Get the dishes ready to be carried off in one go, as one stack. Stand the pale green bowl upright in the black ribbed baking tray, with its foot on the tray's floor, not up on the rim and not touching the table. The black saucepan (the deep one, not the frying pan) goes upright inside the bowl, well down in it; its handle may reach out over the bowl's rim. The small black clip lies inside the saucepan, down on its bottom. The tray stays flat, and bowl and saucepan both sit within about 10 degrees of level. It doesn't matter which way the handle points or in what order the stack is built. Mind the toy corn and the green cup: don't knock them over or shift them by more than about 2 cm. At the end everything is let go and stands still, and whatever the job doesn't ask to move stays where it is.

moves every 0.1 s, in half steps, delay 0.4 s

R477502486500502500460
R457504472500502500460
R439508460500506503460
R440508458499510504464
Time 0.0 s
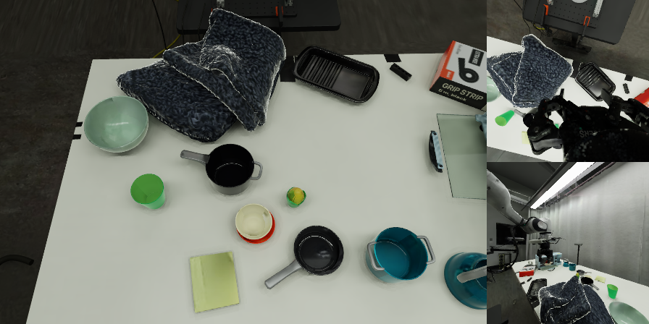C563 R536640423494600507597504526088e513543532

R446506461499510504474
R443504461499512504483
R439504460500514506493
R440506458499514507500
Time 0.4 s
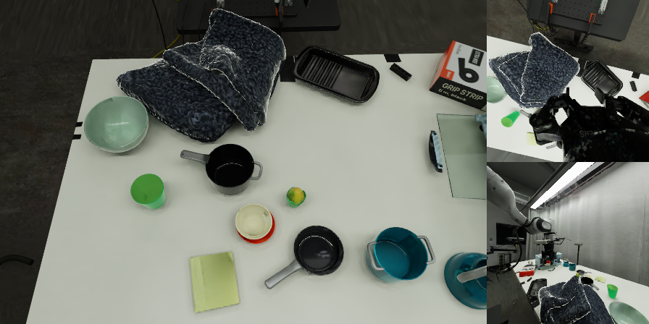C563 R527642418494600507597504522060e513543527

R464504474499508504500
R463502475499510504500
R451502470499514504500
R433506457500516506500
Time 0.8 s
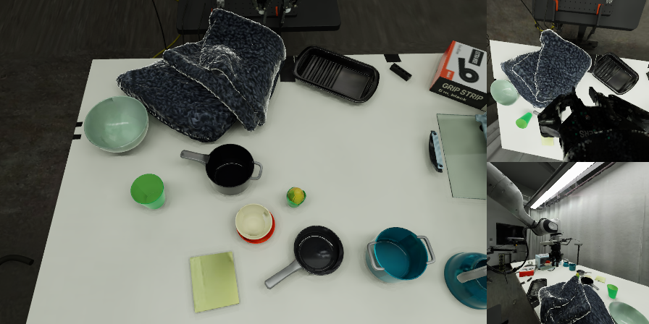C563 R515643410491599507599508513038e512544521

R459506471500510503500
R464502474499508504500
R453498471497512506500
R434504459499516507500
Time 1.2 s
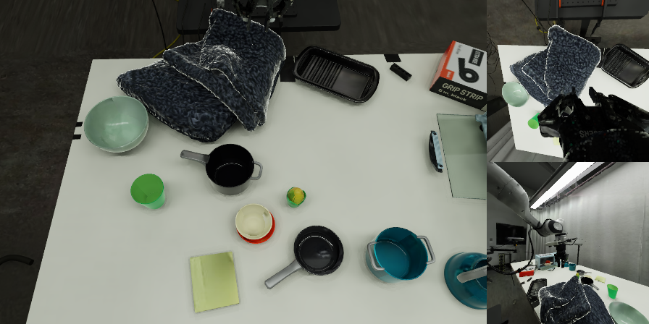C563 R505644404489599508599511504038e511544515

R459506468501510504500
R466502472501510504500
R453494471499514504500
R432500461497516506500
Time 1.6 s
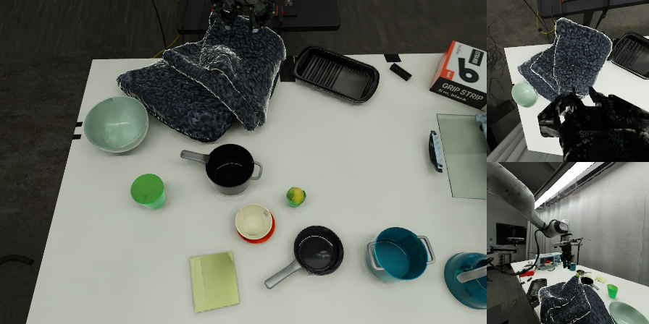C563 R495645398486599508599514495038e510546509

R457504472500510503500
R466504472500508506500
R457500470500512506500
R433506460500516506500
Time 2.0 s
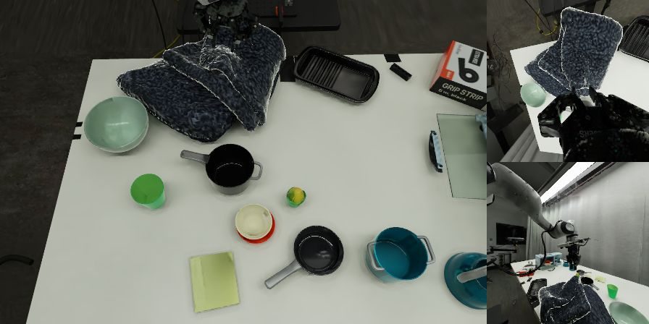C563 R486645391484598509597517485038e508548501

R457508472500510503500
R466512475499510504500
R461516474499514504500
R437526461499516507500
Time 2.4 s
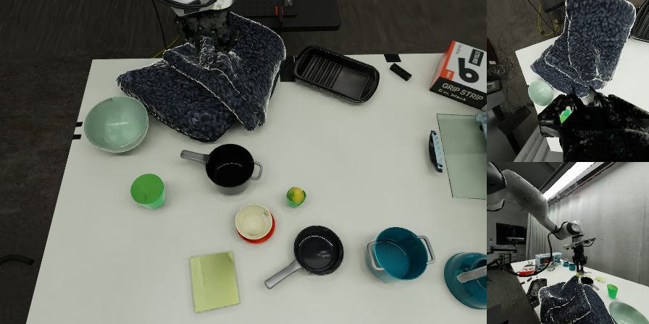C563 R476646385482598510595520477038e506552494

R459522471500510503500
R470520476499508504500
R464522476499512504500
R444538465500516506500
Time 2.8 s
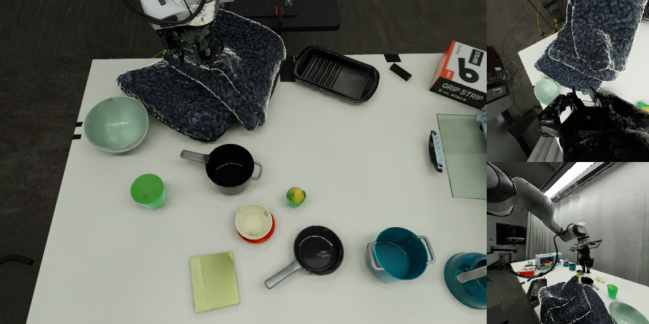C563 R469649380480597511593522469038e505555488

R463530472500510503500
R470522474500506503500
R466522478500508503500
R447542468500510503500
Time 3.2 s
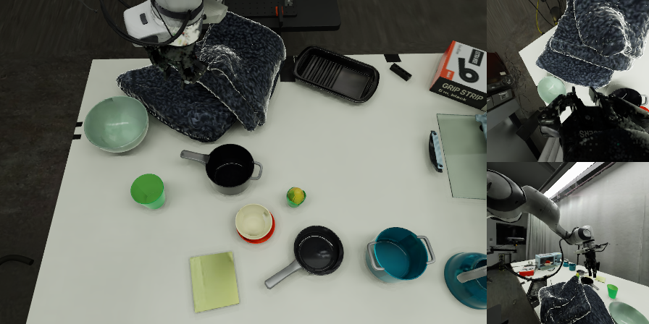C563 R458656374478597512588525460038e502561480

R463534475
R473520476
R474514481
R467528479
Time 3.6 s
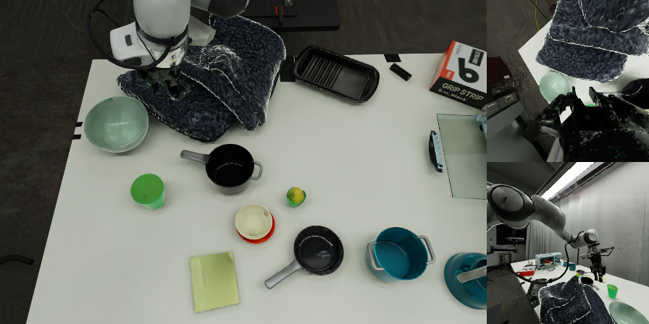C563 R450662369476596514585527454038e499569473

R469528481
R484510485
R489504489
R487508493
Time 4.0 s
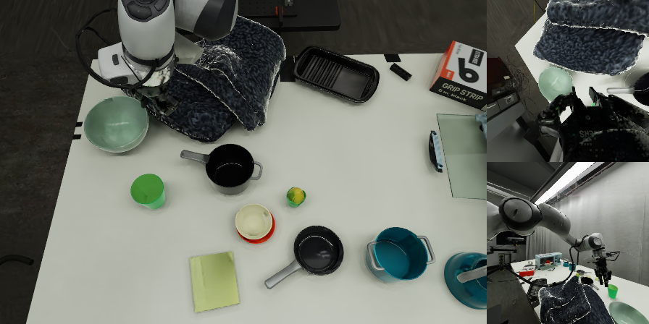C563 R444668365476596514584528453038e496576467

R486510492
R489508492
R491504492
R490506493
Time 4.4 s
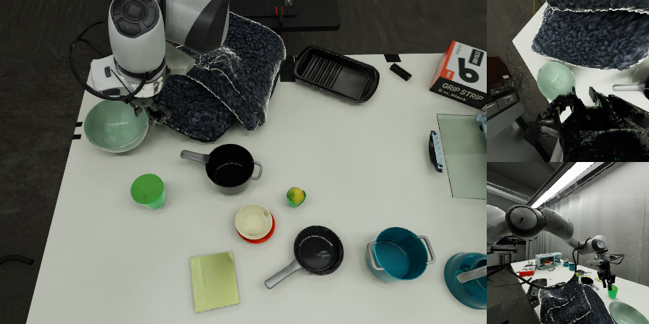C563 R440672362476596514584528453038e494581464

R489506492
R493504496
hold
hold
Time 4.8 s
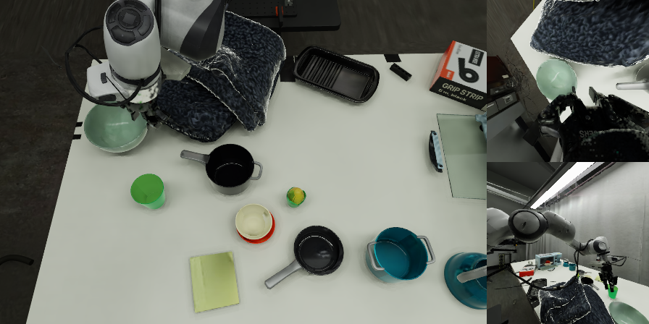C563 R438674360476596514584528453038e493584462

hold
hold
hold
hold
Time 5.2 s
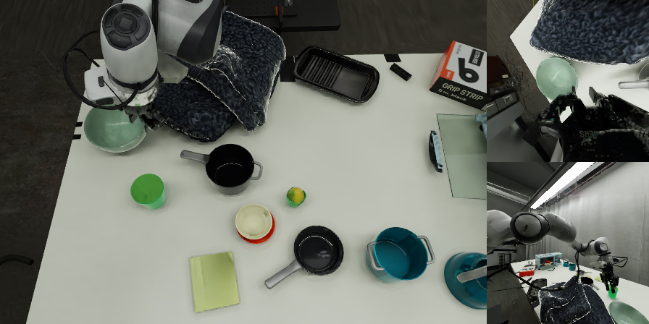C563 R436675360476596514584528453038e492586461

hold
R493524502
R486548506
R480564506
R483556503
R487538502
R492530500
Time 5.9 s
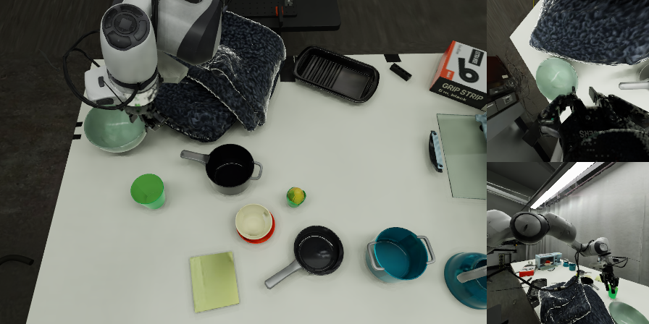C563 R436677360477596515584527453038e492586461

R492522500
R493518499
R494516500
R494518500
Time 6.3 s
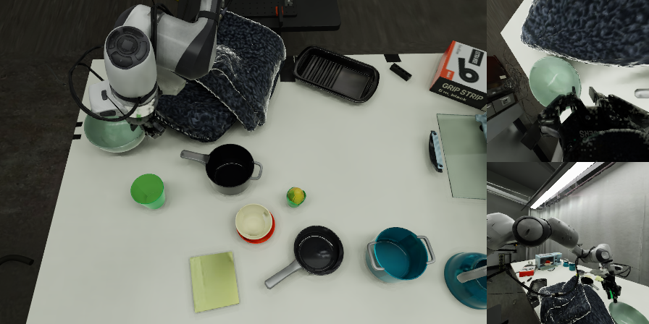C563 R433687362477596514584527453038e490589460

R494518500
R496514499
R496514499
R496516499
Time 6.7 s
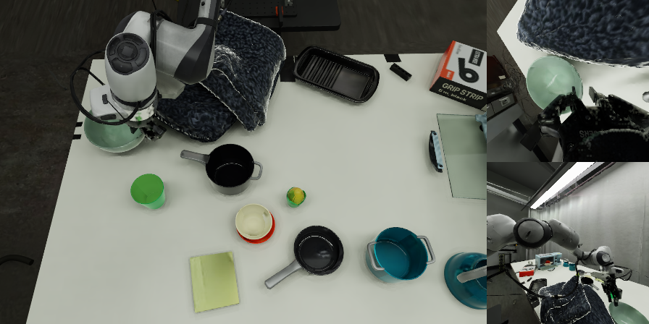C563 R432691362477596514584528453038e490591459

R496510499
R497504497
hold
hold
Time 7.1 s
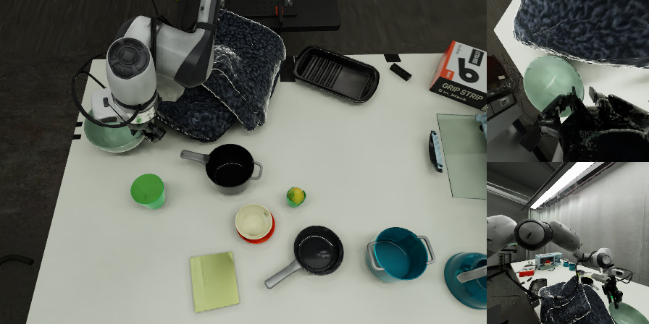C563 R431694362477596514584528453038e489592459

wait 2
R500500500499500501462
R500500500499500501462
R500500500500500500466
R500500500500500500476
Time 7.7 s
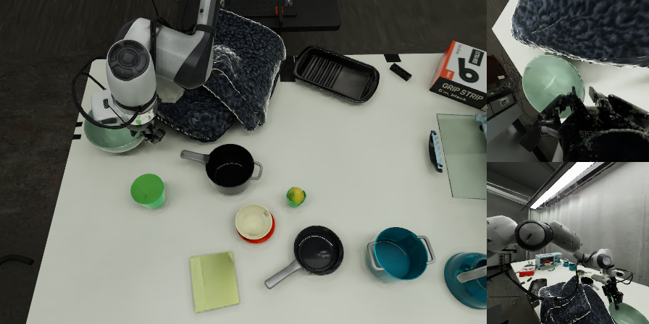C563 R431695362476596514584527453038e489593459

R500500500500500500485
R500502500500500500493
R500502500500500500493
R500502500500500500493
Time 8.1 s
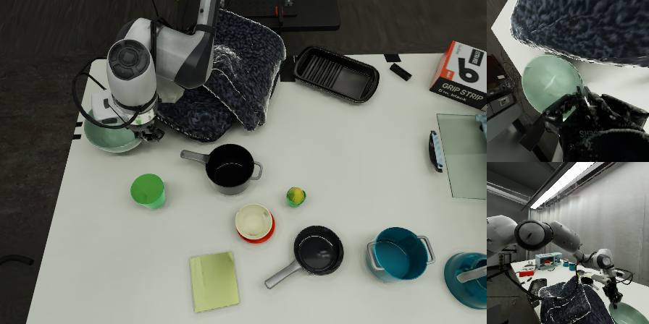C563 R431695362476596514584527453011e489593459

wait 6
R500476500
R500450500
R501408501
R503388503
R519388510
R531394514
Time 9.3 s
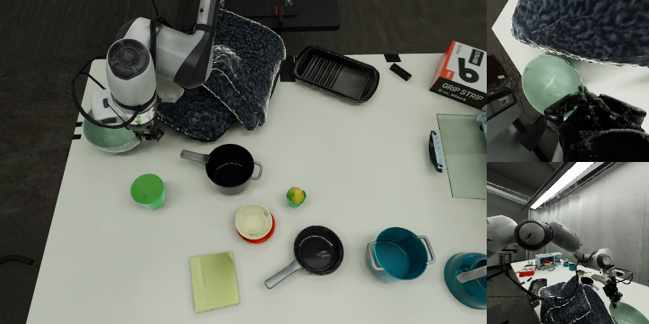C563 R431693362476596513584527453007e489591459

R558406523
R571414530501498501493
R584430537501494501493
R585434538500494503493
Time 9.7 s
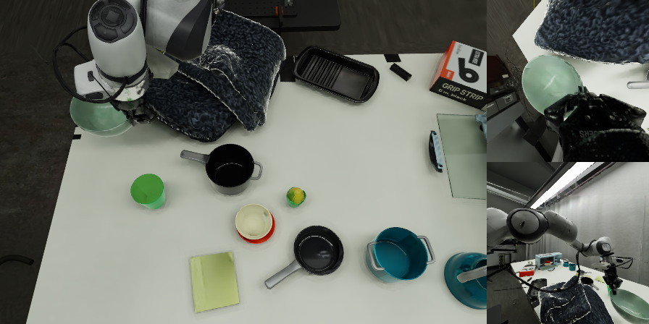C563 R433672362477596513584527453007e491583464

R585434538500492503493
R585434538500488503493
R588438538500488500493
R587440540500488500493
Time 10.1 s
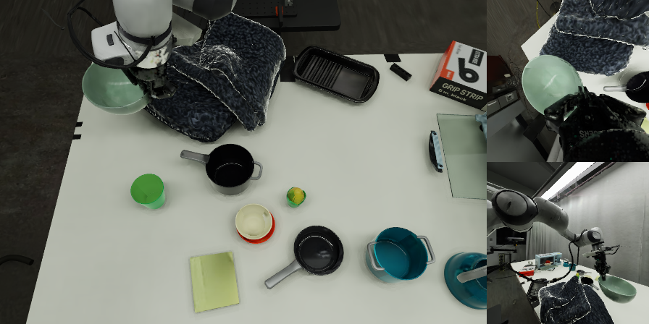C563 R448656367476596513586527456007e498570472

R575454534500490500493
R566468530500492503493
R557478527500494503493
R536482518
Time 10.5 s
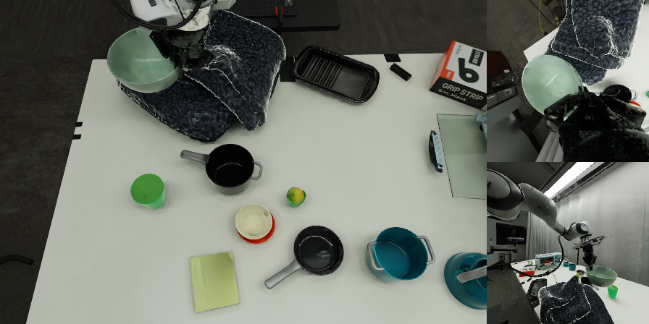C563 R464644373475596511589527462007e505559482

R538482521500496500493
R548486525500494500493
R571484530500492500493
R547484521
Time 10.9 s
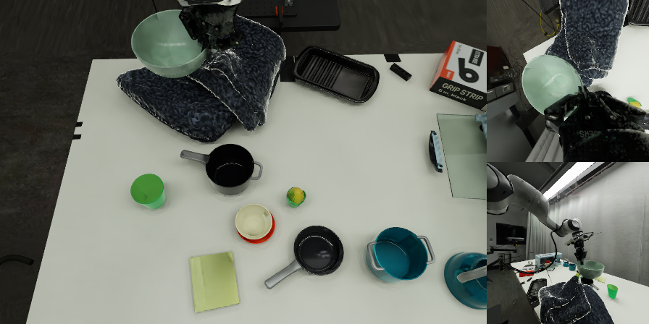C563 R480637379474596509591528469007e509553492

R536492521500496503493
R546500522501494501493
R573496529499492501493
R546490522
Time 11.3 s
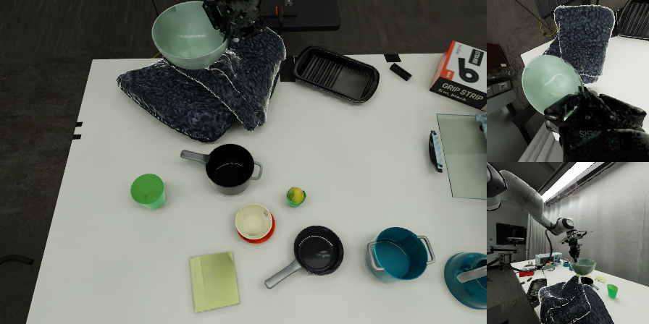C563 R492634384474596508592527473007e511550497

R533494521499494501493
R544500521500492500493
R571500527500492500493
R547494521
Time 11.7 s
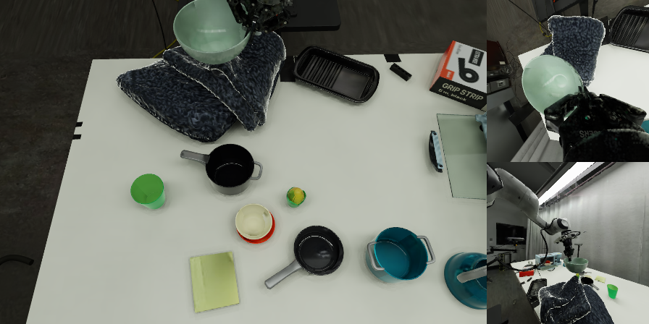C563 R503634388473596507593527477007e513549501

R537500519500496500493
R546508522500494500493
R571510530499492501493
R546502522
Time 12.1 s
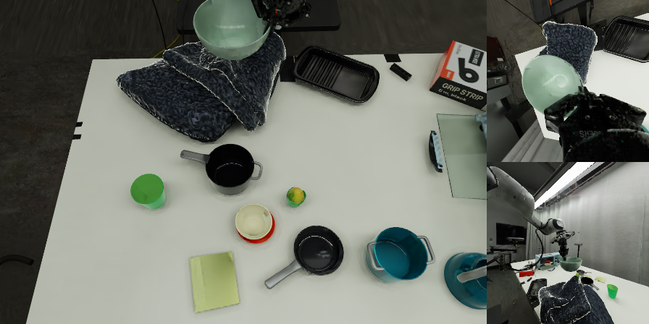C563 R513634392473596506594527482007e514547505

R533508518499496501493
R541518518500494500493
R565526527500492500493
R543512519
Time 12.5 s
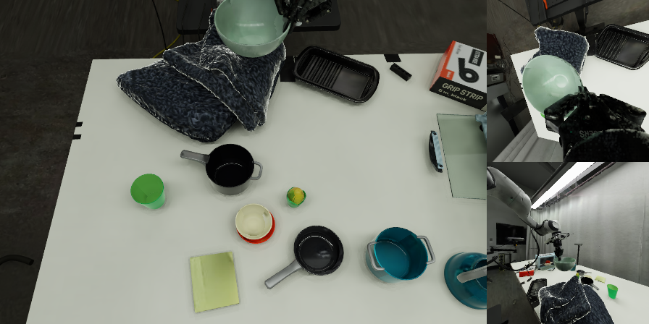C563 R524636396473596505595528486007e516547507

R530516515499496501493
R537526516499492501493
R560538525499490501493
R538522515
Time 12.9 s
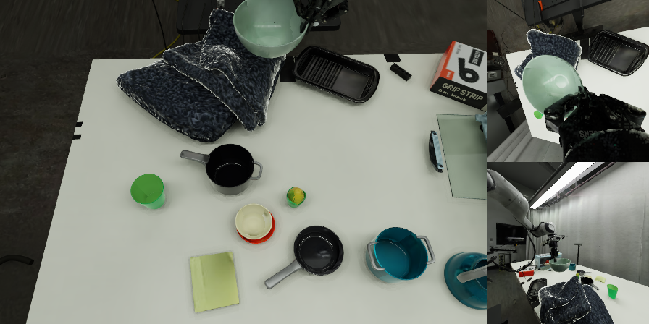C563 R534641400473596504596528490007e518546508

R528520511500496500493
R537528514500494500493
R558542523500492500493
R538526515
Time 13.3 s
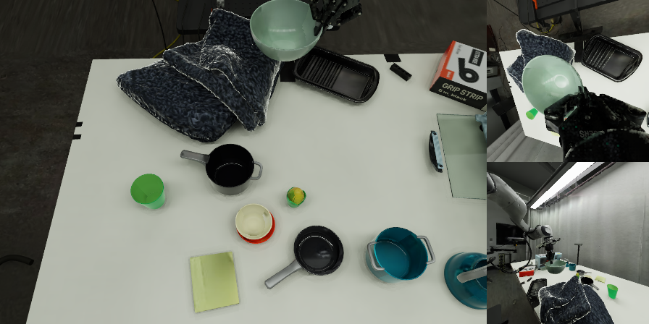C563 R543646403472596502596528495007e519546508

R528520511
R537528514497498500493
R558542523499496501493
R536526515
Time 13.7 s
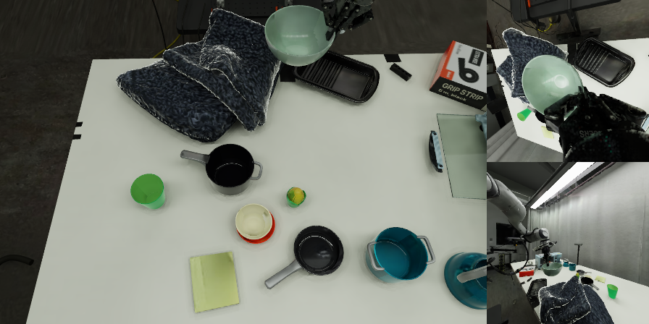C563 R553654407473596502596527499007e521547507

R526516508
R527518507
R538528515
R531522511
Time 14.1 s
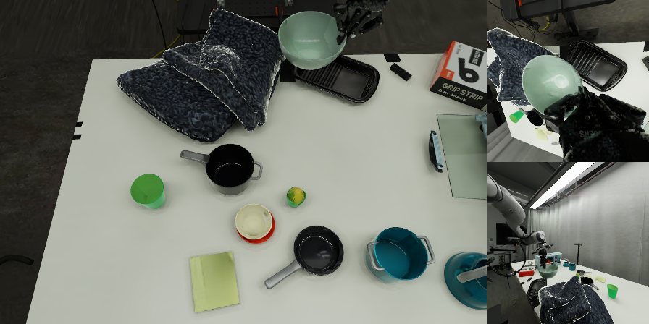C563 R562661410472596501596528501007e523548505

R516508504
R513504504
R513506504
R513506504
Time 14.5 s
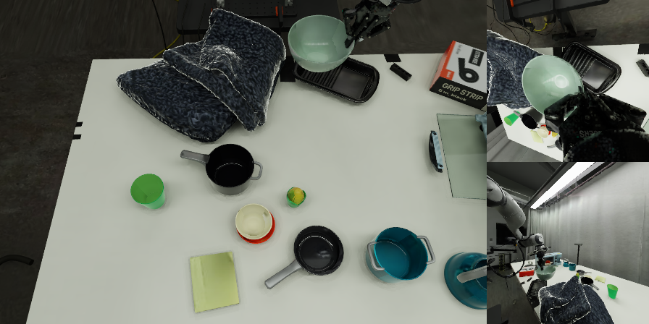C563 R568666413472596501596528501007e526549502

R510504501
R511504503
R510504504
R510506504
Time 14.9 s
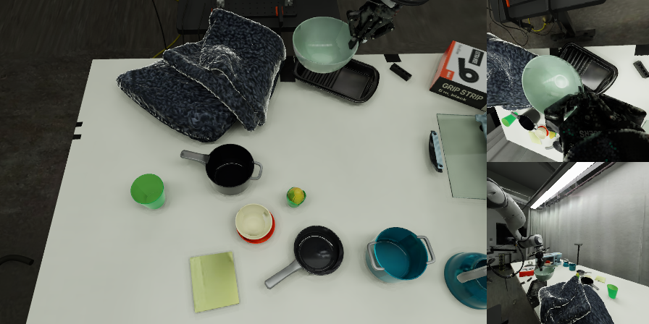C563 R571668414472596501596528501007e527550501

R504500501
hold
R499494499
R499496499
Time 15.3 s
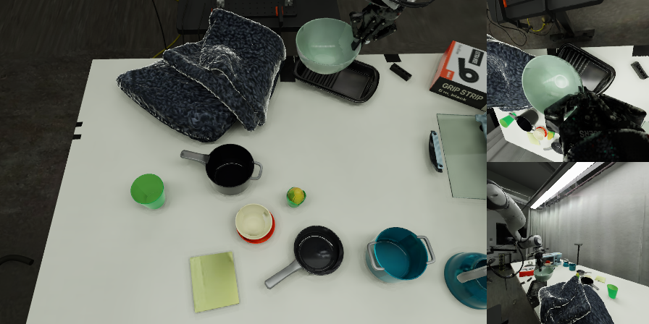C563 R573669414472596501596528501007e528551500

R497496500
hold
hold
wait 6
R521514510
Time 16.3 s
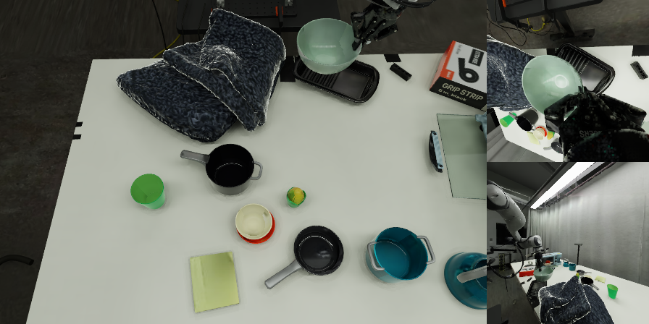C563 R574670414472596500596528501007e528551499

R543528519
R557546525
R551548519
R544546515
R526526508
R511528503
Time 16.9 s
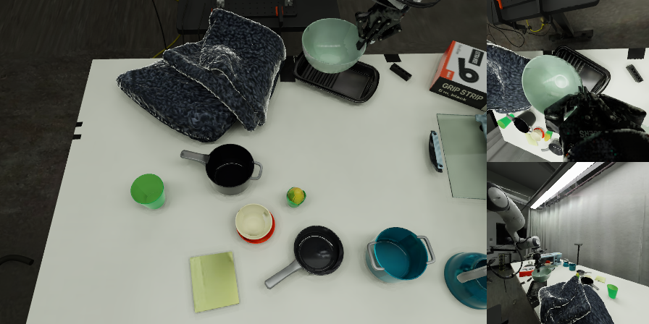C563 R579673418472596500596528501007e530552498

R501532496
R504544499
R507538498
R504524499
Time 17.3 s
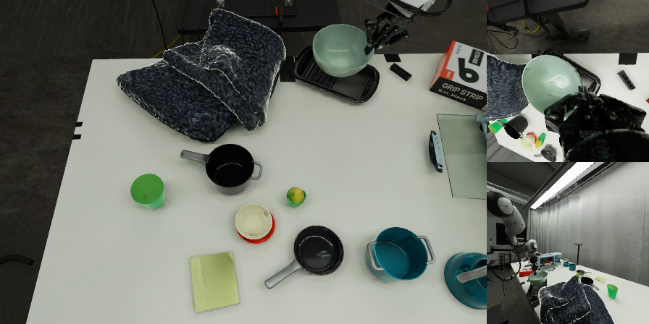C563 R586681421472596500596528501007e534555494

R503512497
R501512499
R500514497
R501518499
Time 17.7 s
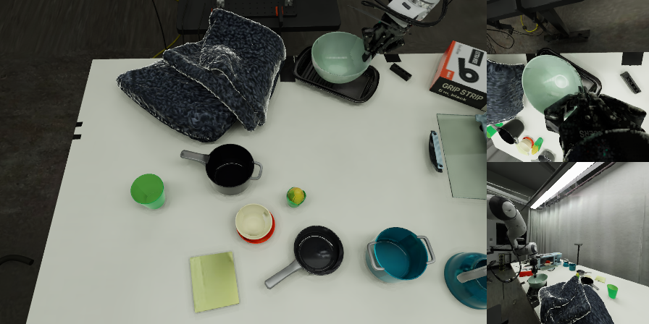C563 R587688421472596500596528501007e535557491

R500520497
R500516497
R500514497
R501508499
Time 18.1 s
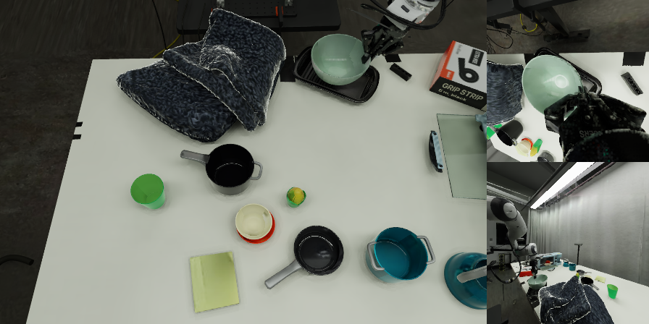C563 R587690421472596500596528501007e536558490

R501504499
hold
hold
hold
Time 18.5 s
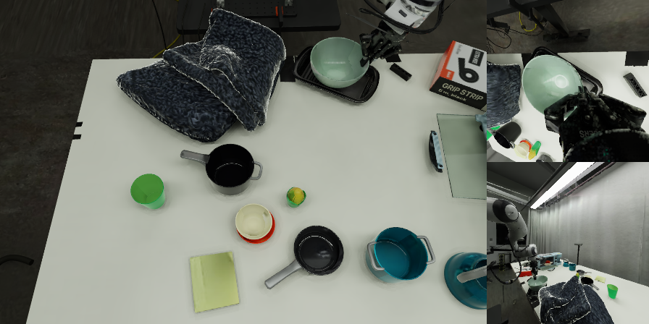C563 R587693421472596500596528501007e536559489

R501502499500498500527
R501502499500498500527
R501502499500500500526
R499502499500500500516
R500502500500500500507
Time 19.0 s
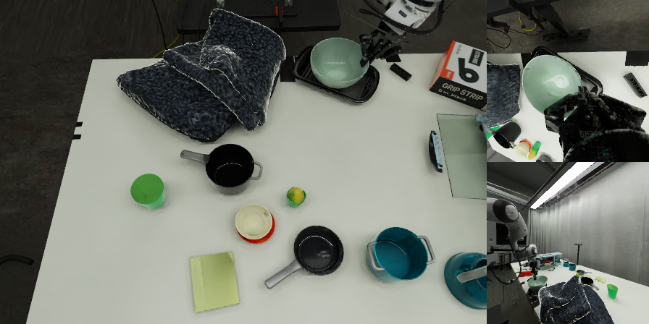C563 R587693421472596500596528501007e536559489

hold
hold
hold
hold
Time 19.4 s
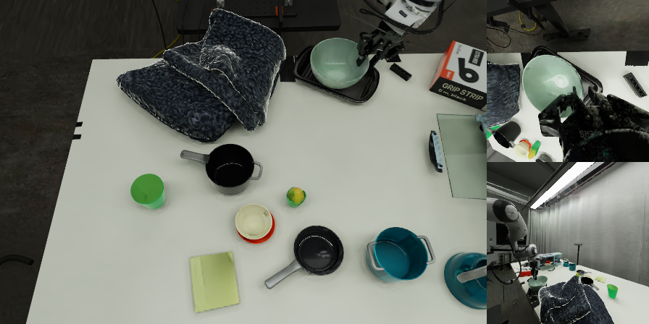C563 R587693421472596500596528501034e537559489

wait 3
R506480500
R511460500
R516426498
R517408497
R490428479503496497500
R464458465503492497500
R448480458503492497500
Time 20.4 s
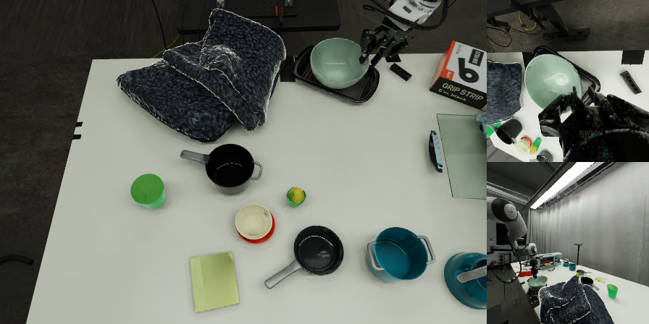C563 R589688420472596499596528501034e536558490

R451486458501490496500
R453490463501488496500
R444498460503486494500
R466502475503492497500
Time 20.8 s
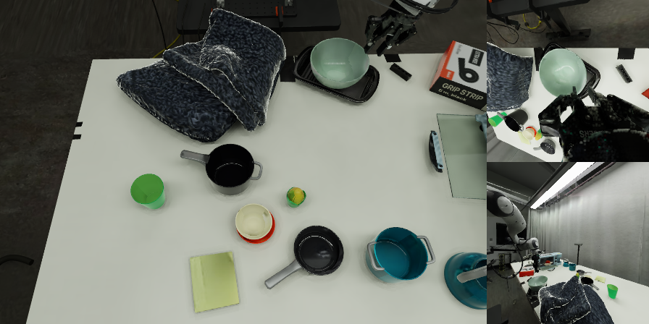C563 R585675415473596499596527505034e532555494

R470498476503492497500
R463496469503488497500
R441498451501486496500
R461500468501492496500
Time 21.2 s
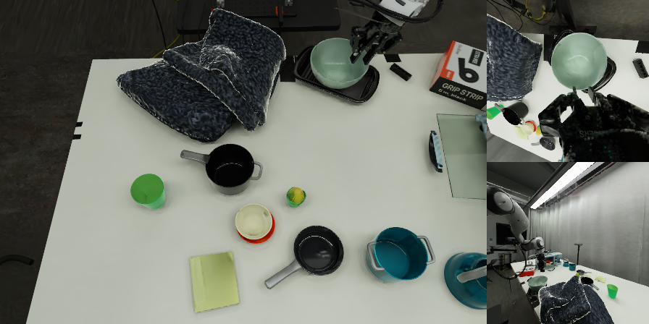C563 R575674406476597498596525513034e529554494

R474500478501492496500
R466498469501488496500
R440496453503488494500
R461500471503492497500
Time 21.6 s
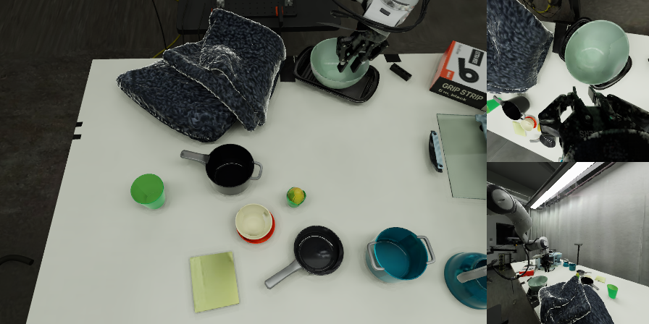C563 R565674399478597497595523520034e526554492

R474500475503492497500
R467498468501488496500
R440498450501486496500
R461502468501492496500
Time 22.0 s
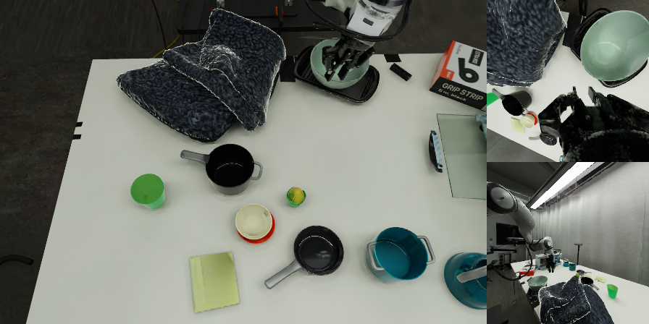C563 R556674392480598496594520527034e523554491

R476502473503492497500
R467496468501488496500
R440496453503486494500
R461500471501492496500
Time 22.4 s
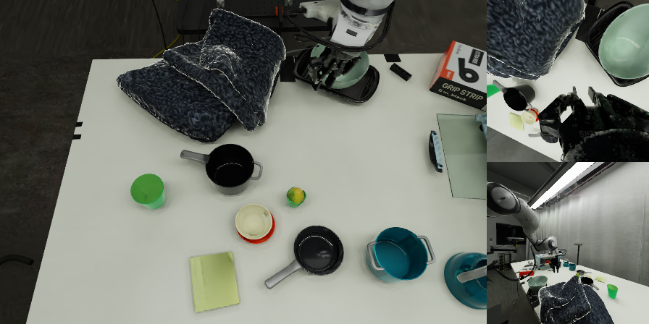C563 R547674384483598495592518535034e521556488

R474500472503492497500
R468498467503488497500
R441498451503488494500
R460502469501492496500
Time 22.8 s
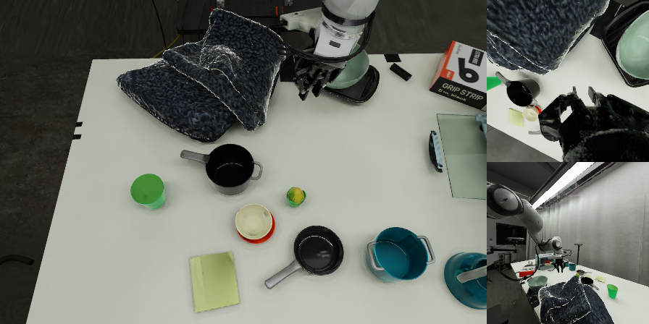C563 R539673378485599495590516542034e518557485

R473498474501490496500
R468496467501488496500
R441496451503488494500
R460502469503492497500
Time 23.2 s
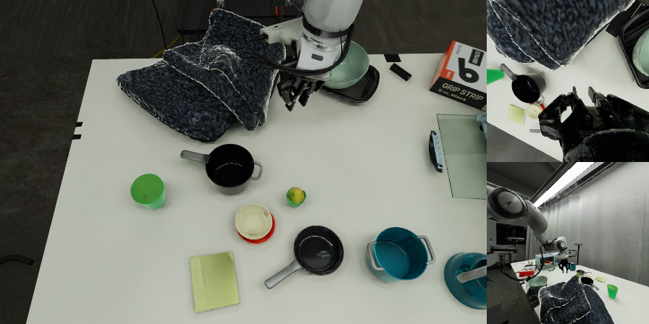C563 R530674370488599495587513548034e515560481

R476498473503492497500
R470496468503488497500
R440496453503486494500
R459502468503492494500
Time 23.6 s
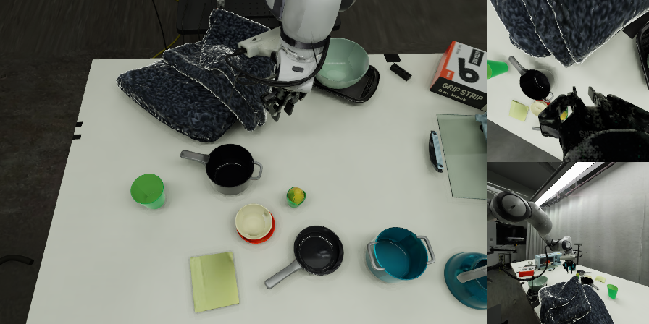C563 R520673363490599495583511555034e512564476

R477498475501496496500
R481494476501494499500
R464496471
R467502474501496499500
